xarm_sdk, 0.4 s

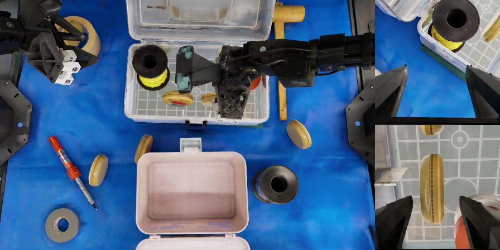R 59 -68 70, 1 17 -99, 100 -3 0, 43. L 115 200 190, 25 -62 -75, -84 -53 15, 49. Camera -164 5 794, 21 0 -98, 1 -100 0
right.set_servo_cartesian([59.4, -67.9, 70.3, 180.0, -9.6, 88.0])
right.set_gripper_position(582)
left.set_servo_cartesian([115.3, 199.6, 189.9, 168.6, -40.5, -50.4])
left.set_gripper_position(666)

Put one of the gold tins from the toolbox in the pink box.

right.set_servo_cartesian([56.4, -72.9, 61.8, 180.0, -8.6, 88.5])
right.set_gripper_position(406)
left.set_servo_cartesian([193.6, 253.1, 158.3, 177.1, -8.0, -30.4])
left.set_gripper_position(650)
